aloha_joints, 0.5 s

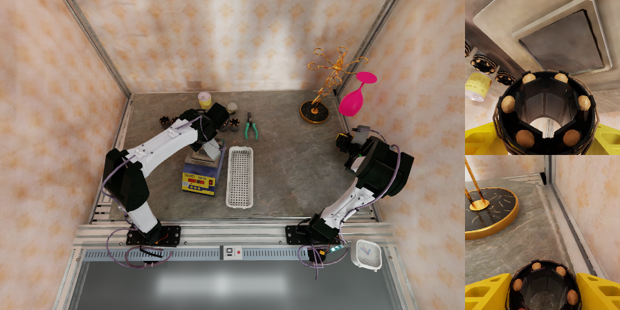R joints -38 112 43 43 -27 -9, 414 -527 67, 92 -14 -38, -17 -99 -4, 49. L joints -35 101 88 -64 -29 96, 341 134 167, 46 26 -85, -70 69 -17, 50. Camera -115 3 852, 49 0 -87, 0 -100 0
[-0.617, 1.769, 1.544, -1.121, -0.507, 1.682, 0.54, -0.659, 1.947, 0.758, 0.750, -0.465, -0.159, 0.52]

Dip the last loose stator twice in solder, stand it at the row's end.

[-0.406, 1.638, 1.465, -0.949, -0.215, 1.716, 0.09, -0.648, 1.711, 0.642, 0.776, -0.702, -0.143, 0.05]
